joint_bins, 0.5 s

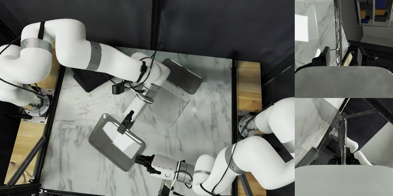R joints 40 22 -45 -126 69 35, -209 -2 155, 18 98 -10, -57 19 80, 8. L joints 13 32 -90 -43 104 -129, -99 70 206, -74 45 -51, -43 26 86, 55. Camera -250 -28 1153, 30 2 -95, 11 -99 2

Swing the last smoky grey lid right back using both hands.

128 128 128 128 128 128 7 130 135 122 127 132 129 100
